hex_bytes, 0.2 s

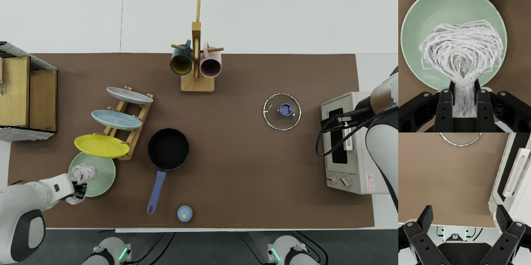R 392 538 75, 7 99 -12, 99 -5 13, 88. L -455 767 -117, 1 100 1, 93 0 -36, 25. Camera 879, 0 99 11, 100 0 0

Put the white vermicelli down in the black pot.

8008008008008008000007FF800806800800800B4F
